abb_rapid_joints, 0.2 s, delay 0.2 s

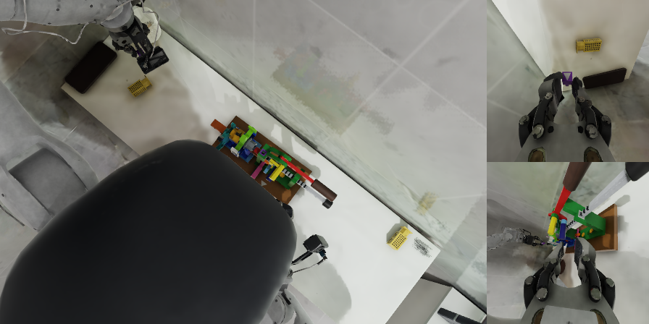R joints -89 -25 21 -130 -5 0 -43, 256 -75 109, 82 57 -9, 20 -43 -88, 20. L joints -75 -39 104 -105 73 -43 14, 326 473 140, 2 0 -100, -96 28 -2, 16. Camera 156 -38 994, 14 12 -98, 65 -76 0
T_ROB_R: MoveAbsJ [-88.7,-24.8,20.9,-130.2,-5.0,-0.5,-42.5], vmax, fine, tool0;
T_ROB_R: g_MoveTo 20.2;
T_ROB_L: MoveAbsJ [-75.2,-38.9,104.2,-104.6,73.3,-42.7,14.0], vmax, fine, tool0;
T_ROB_L: g_MoveTo 15.7;

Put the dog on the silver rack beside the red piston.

T_ROB_R: MoveAbsJ [-88.1,-13.0,24.2,-137.2,-18.2,23.1,-36.2], vmax, fine, tool0;
T_ROB_R: g_MoveTo 24.0;
T_ROB_L: MoveAbsJ [-76.2,-48.2,98.5,-109.1,53.7,-46.7,17.7], vmax, fine, tool0;
T_ROB_L: g_MoveTo 0.0;
